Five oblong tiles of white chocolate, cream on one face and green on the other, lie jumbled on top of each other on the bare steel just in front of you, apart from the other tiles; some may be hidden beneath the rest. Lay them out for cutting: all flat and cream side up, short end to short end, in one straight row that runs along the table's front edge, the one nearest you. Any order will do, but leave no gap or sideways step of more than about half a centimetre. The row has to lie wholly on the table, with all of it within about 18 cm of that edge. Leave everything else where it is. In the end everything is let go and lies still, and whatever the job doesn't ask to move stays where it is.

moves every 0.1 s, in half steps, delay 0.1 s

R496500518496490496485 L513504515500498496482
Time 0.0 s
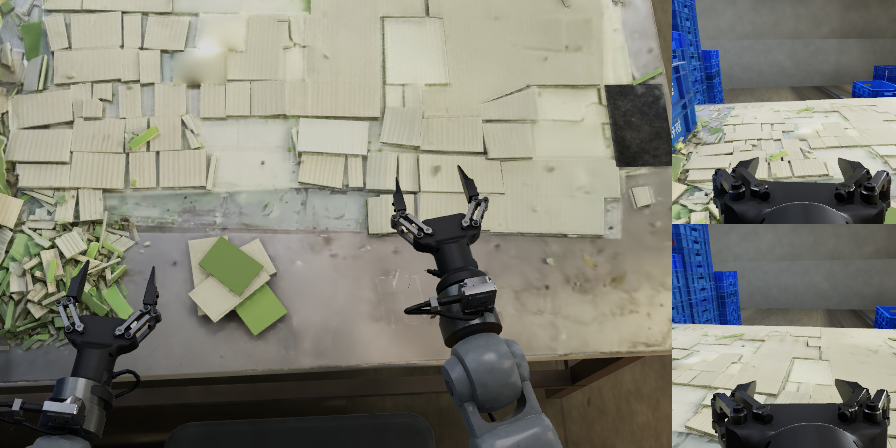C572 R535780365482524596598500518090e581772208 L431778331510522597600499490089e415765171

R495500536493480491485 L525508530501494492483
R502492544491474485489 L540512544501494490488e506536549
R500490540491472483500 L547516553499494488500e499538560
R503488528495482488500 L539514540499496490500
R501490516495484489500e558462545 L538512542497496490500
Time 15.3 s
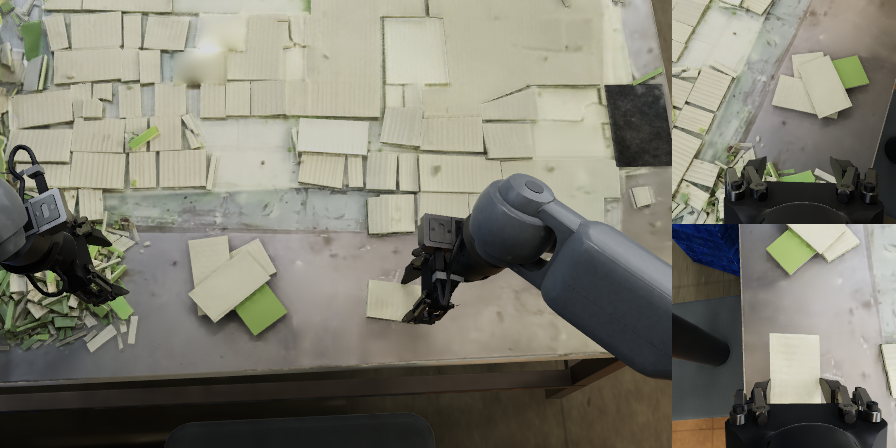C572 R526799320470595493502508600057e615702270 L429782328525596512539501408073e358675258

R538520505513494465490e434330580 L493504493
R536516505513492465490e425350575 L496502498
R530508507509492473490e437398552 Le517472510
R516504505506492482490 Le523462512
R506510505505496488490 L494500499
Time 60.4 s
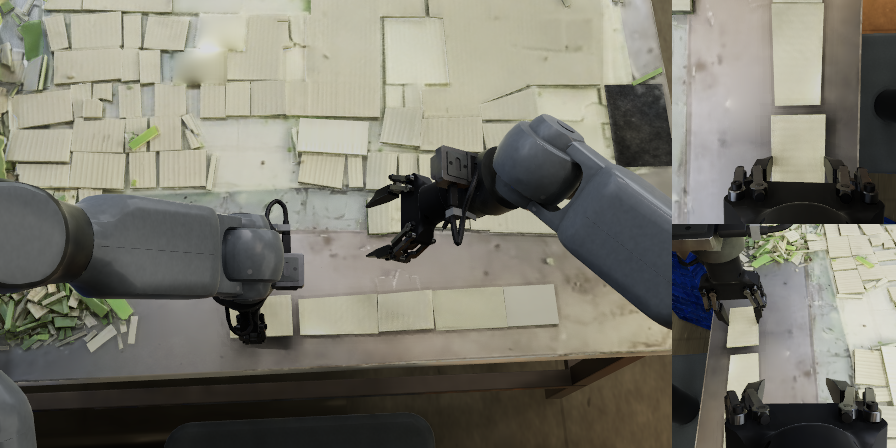C572 R513779340442582501502500600072e615691273 L475809318501600500505500400058e428661302

L510522501
L508518501
L508510503e497518508
L510506503e495516506
L508504503
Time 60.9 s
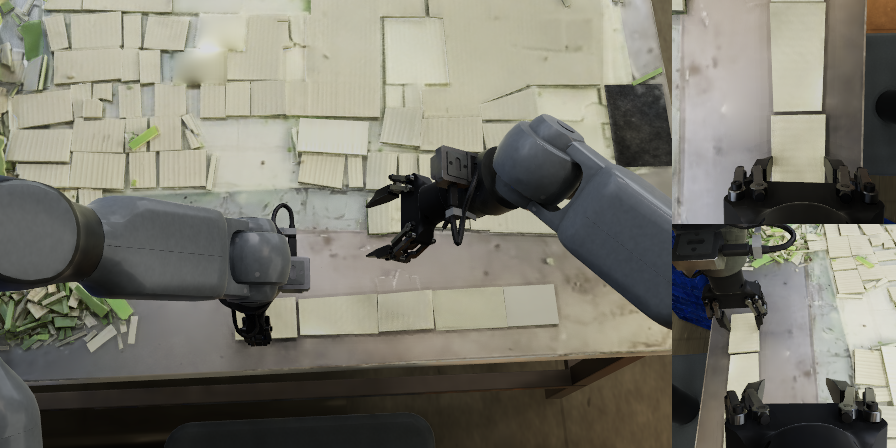C572 R513779340442582501502500600072e615691273 L477812317501600500505500400058e429665303

L504504502
hold
hold
L502500502500500500514
L502500502500500500514
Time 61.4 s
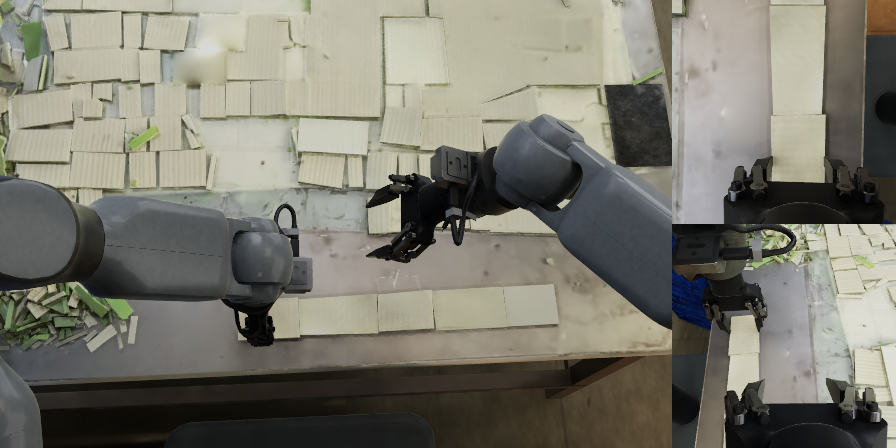C572 R513779340442582501502500600072e615691273 L478813318501600500505500400060e428666304

L500502502500500500512
L500502500
hold
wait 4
L500490500
L500480500
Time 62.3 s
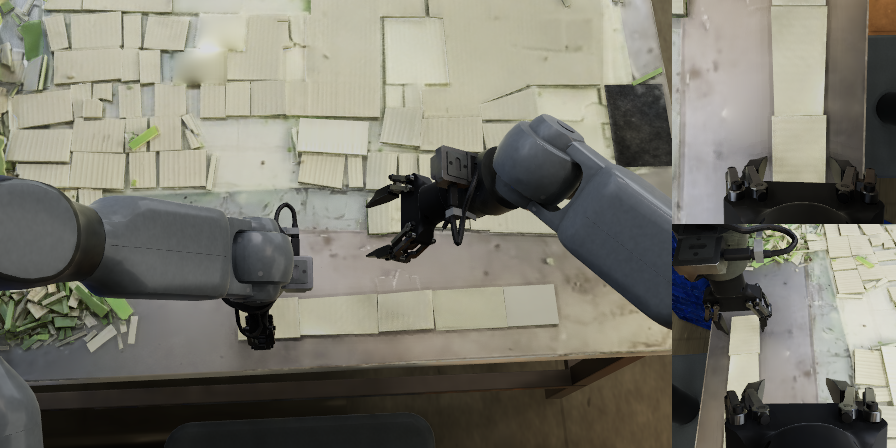C572 R513779340442582501502500600072e615691273 L478812318501600500505500400071e428664303

L500464500
L500454498
L500438500
L500428498
L502426500
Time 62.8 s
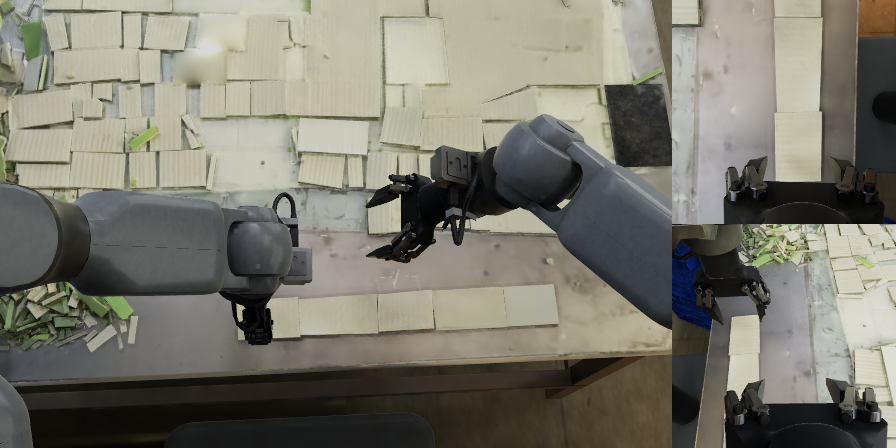C572 R513779340442582501502500600072e615691273 L478800318501600500505500400071e426657299

L502430498
L500444498
L500456498
L500478498e510474483
L500492500e513484491
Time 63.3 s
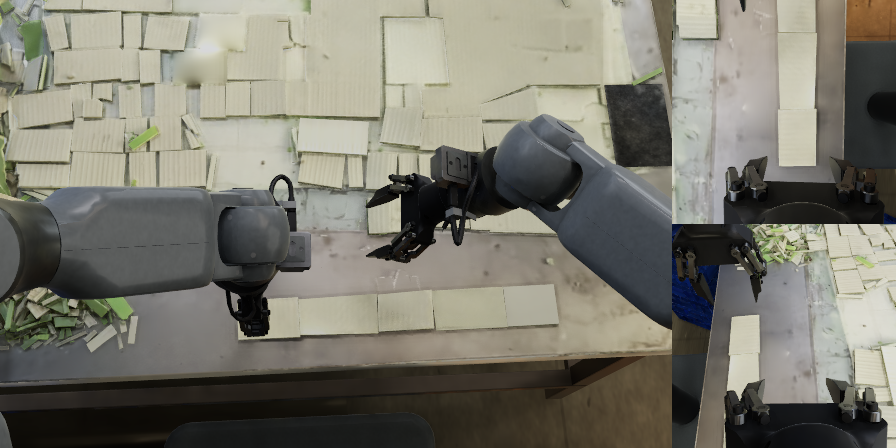C572 R513779340442582501502500600072e615691273 L478788318501600500505500400071e425648294

L496500500
hold
hold
hold
hold
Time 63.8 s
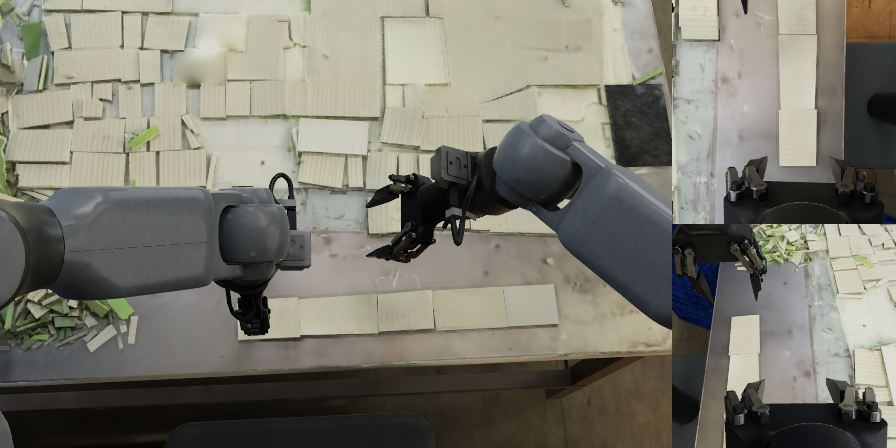C572 R513779340442582501502500600072e615691273 L478788318501600501505500400071e426646293

hold
hold
hold
hold
hold
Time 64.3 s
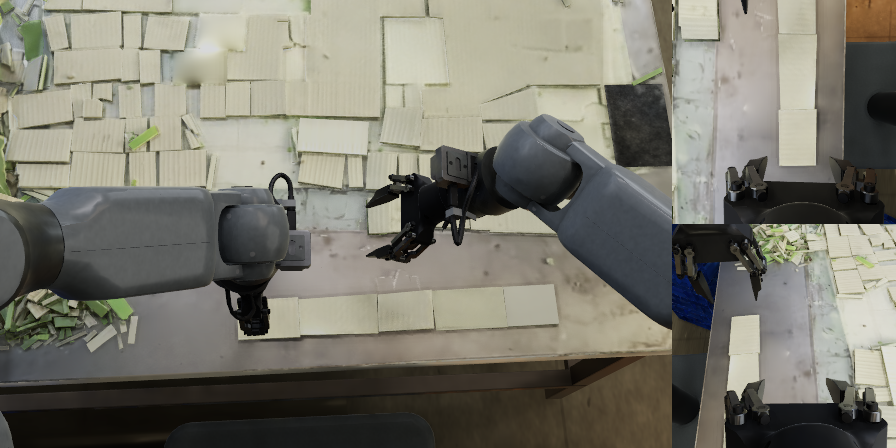C572 R513779340442582501502500600072e615691273 L478788318501600500505500400071e426646293

hold
hold
hold
hold
hold
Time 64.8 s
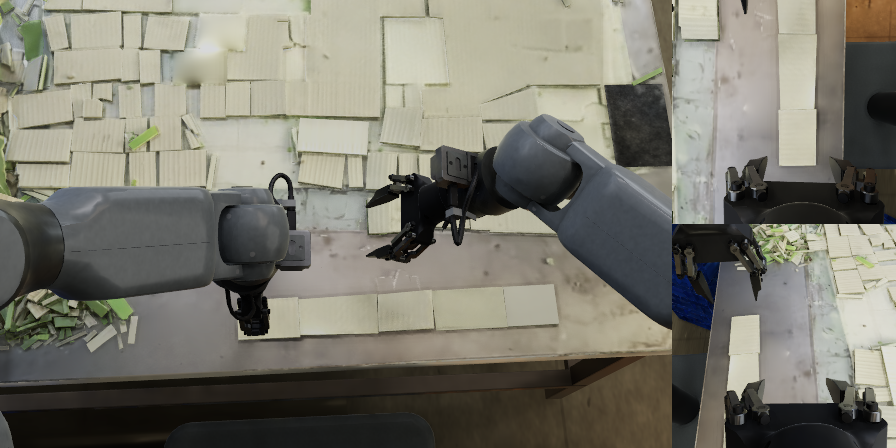C572 R513779340442582501502500600072e615691273 L478788318501600500505500400071e426646293

done
